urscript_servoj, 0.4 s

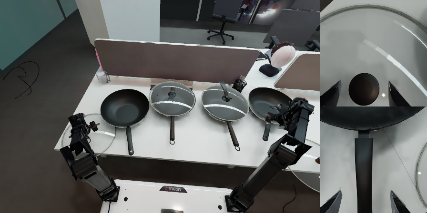R joints -36 121 120 -68 -3 -6, 397 -582 145, 28 -16 -95, -49 -87 0, 60. L joints 37 90 52 -14 1 1, 318 538 63, 48 35 -80, 59 -80 0, 58. Camera -113 72 874, 63 2 -78, 7 -100 2
servoj([-0.6364, 2.1078, 2.0857, -1.1894, -0.0589, -0.1090]) # right
rq_move(80) # right
servoj([0.6496, 1.5736, 0.9035, -0.2422, 0.0218, 0.0121]) # left
rq_move(88) # left

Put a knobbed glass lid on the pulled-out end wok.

rq_move(78) # right
servoj([0.6468, 1.6209, 0.8956, -0.1810, 0.0185, 0.0042]) # left
rq_move(255) # left
